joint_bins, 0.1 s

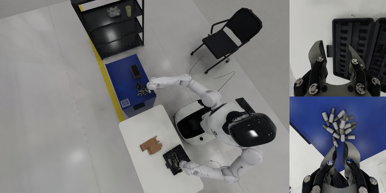R joints -57 -22 86 -68 -26 24 77, 408 -668 225, 26 -19 -95, -66 -75 -3, 14. L joints 37 -62 -37 -83 77 -43 -45, 508 89 104, 36 -36 -86, -93 -4 -38, 45. Camera 641 -246 1531, -15 -27 -95, -88 48 0

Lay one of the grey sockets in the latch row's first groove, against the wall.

137 127 121 137 128 121 130 31 128 128 128 128 128 128 128 99
